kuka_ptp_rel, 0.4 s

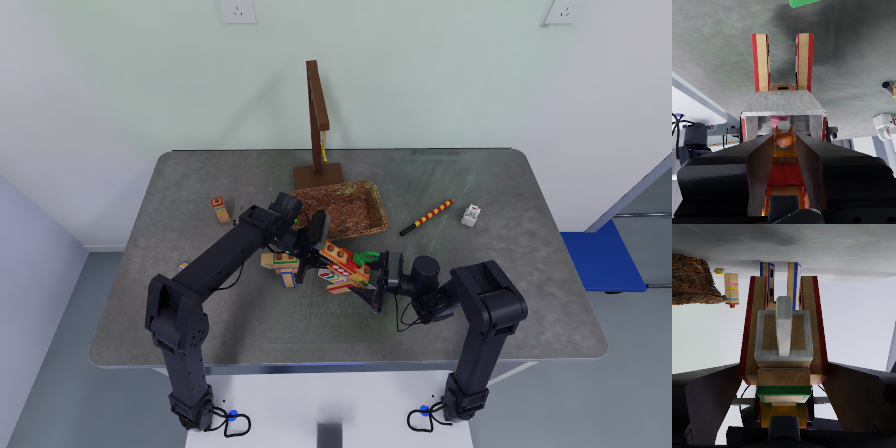R joints 13 111 29 68 -63 -16, 306 -71 107, 22 97 -4, -97 22 -4, 63. L joints -29 107 92 -53 43 68, 317 -8 163, -12 -72 -68, 97 -22 6, 15. Camera -92 -8 955, 56 -2 -83, -3 -100 1

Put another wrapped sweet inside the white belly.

R: PTP_REL {A1 -0.06, A2 0.19, A3 0.06, A4 -0.11, A5 -0.05, A6 -0.03}
R: GRIP(21.8)
L: PTP_REL {A1 0.08, A2 -0.25, A3 -0.10, A4 0.27, A5 0.09, A6 0.02}
L: GRIP(27.9)
